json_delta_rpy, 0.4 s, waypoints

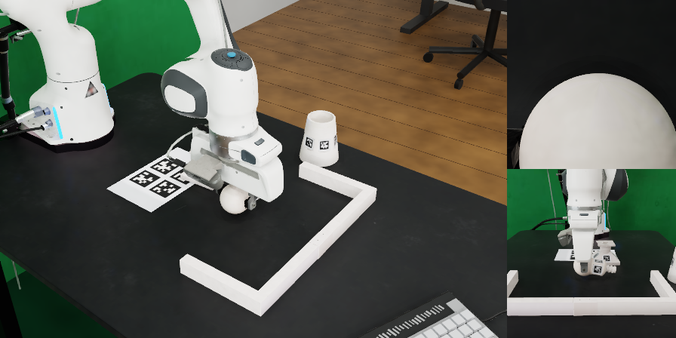R 461 -25 40, 0 1 -100, -100 6 0, 58. Camera 1065 -803 740, -49 68 -55, 81 58 0

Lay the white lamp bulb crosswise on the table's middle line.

{"arm": {"position": {"x": 0.5, "y": 0.2, "z": -4.2}, "rotation": {"roll": -0.3, "pitch": -0.2, "yaw": -0.4}, "grip": 1.00}}
